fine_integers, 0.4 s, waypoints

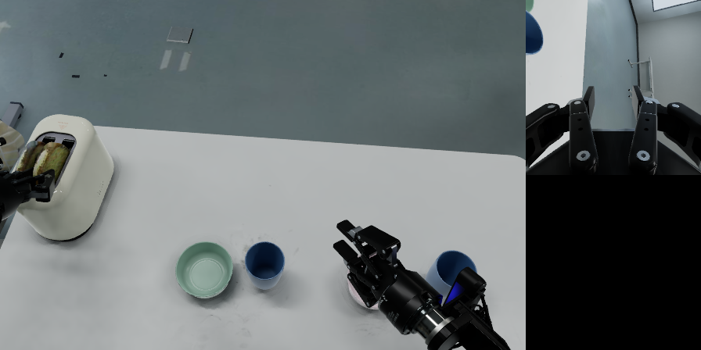R 382 -74 268, 76 59 -27, 34 0 94, 44. L 497 478 198, 74 -7 -66, -9 -100 1, 33. Camera 107 33 911, 51 4 -86, 7 -100 0
38157,-7357,26773,11809,18771,15756,4400,49651,47773,19803,28236,-1256,12670,3346

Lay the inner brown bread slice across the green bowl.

38147,-7341,26754,11801,18775,15740,4366,49997,47786,19484,28248,-1249,12641,268
